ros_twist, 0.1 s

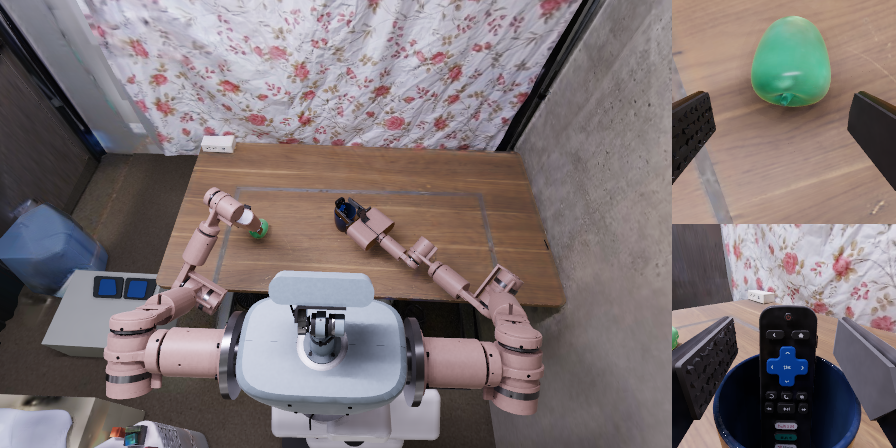R 626 -39 131, 71 71 -3, 71 -71 1, 61. L 541 310 95, 29 -10 -95, -31 -95 0, 81. Camera -176 -22 1248, 54 1 -84, 4 -100 1

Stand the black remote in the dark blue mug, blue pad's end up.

right_twist: {linear: {x: -0.047, y: -0.051, z: 0.099}, angular: {x: 0.02, y: 0.00, z: 0.01}}
right_gripper: {position: 0.062}
left_twist: {linear: {x: 0.000, y: 0.000, z: 0.000}, angular: {x: 0.00, y: 0.00, z: 0.00}}
left_gripper: {position: 0.082}
